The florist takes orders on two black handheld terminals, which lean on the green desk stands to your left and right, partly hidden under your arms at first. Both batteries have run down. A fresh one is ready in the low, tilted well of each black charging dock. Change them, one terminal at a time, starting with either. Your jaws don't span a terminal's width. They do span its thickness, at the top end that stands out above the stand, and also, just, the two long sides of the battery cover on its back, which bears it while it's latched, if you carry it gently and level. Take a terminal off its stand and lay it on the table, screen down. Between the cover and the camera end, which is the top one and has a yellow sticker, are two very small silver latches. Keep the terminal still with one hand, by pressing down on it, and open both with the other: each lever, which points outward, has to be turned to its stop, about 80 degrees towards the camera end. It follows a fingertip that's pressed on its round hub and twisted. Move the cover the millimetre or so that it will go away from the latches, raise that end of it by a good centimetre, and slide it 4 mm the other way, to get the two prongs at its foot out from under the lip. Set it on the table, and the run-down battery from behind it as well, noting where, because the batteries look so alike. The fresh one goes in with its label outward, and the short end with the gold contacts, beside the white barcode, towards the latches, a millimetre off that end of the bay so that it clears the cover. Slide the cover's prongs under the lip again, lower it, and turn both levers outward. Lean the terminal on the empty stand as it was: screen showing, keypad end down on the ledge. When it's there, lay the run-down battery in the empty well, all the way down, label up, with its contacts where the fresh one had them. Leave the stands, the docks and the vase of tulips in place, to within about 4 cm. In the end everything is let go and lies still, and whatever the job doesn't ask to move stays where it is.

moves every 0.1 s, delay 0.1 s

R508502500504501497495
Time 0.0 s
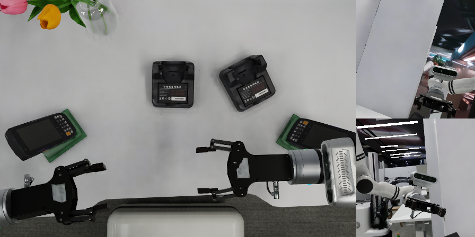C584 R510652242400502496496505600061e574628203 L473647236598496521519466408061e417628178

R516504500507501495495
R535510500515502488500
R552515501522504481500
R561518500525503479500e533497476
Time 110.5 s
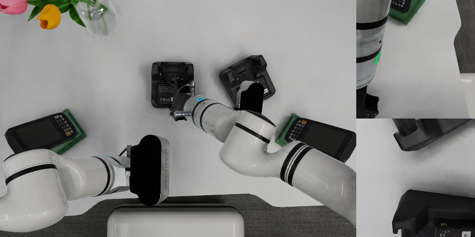C584 R497708283464587534498535407046e563605230 L494685241542591501500501400060e413591223

R500504500
R501504500
R500504500
R500503500
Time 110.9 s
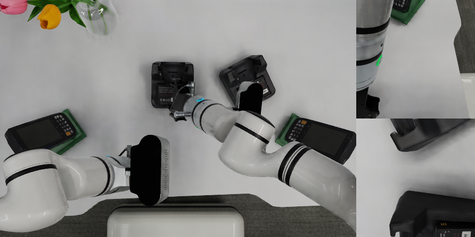C584 R497709283464587534499536407046e562606230 L494685241542591501500501400060e413591223

R500503500
hold
hold
hold
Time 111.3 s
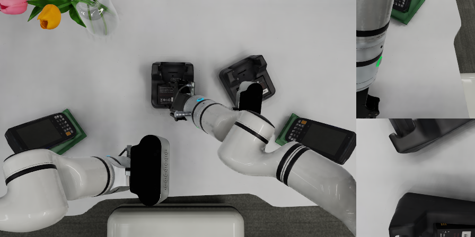C584 R497710284464587534499536407046e562606230 L494685241542591501500501400060e413591223

hold
R500500499500500500514 L491497502502503500500
R500500500500500500509 L482494503505505500500
R500500500500500499507 L460488507510509499500
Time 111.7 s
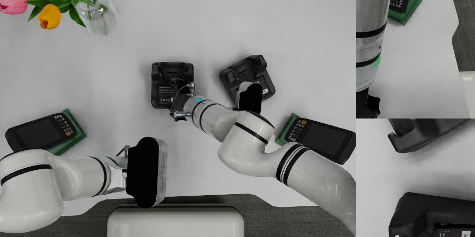C584 R497710283464587534499535407050e562606230 L492684241542591501497503400060e410589221

L443483510515515498500
R500498499 L433484513516514500500
R502496498 L435484511516513500500
R506489497 L434487510516513500500e462483447
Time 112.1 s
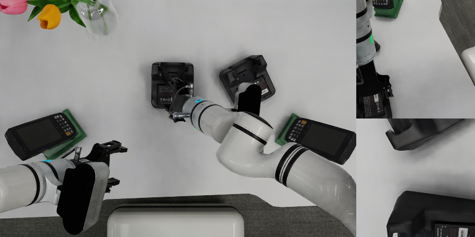C584 R496709283464587533499535406054e562606230 L470677244545589511473525407060e393581208

R510484496 L432490509516513501500e469490444
R514478495e527491501 L430495507516513502500
R516473493e530490500 L429497507517513502500
R515479495 L429500506517512503500
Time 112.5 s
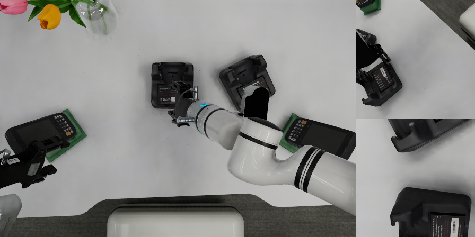C584 R499700279463587533499535406054e570602231 L438672249546585526446550432060e383577185

R512486499 L430502505516512503500
R507493501 L452503502511509501500
R503498502 L474503499506504500500
R502500501 L492501499502502499500
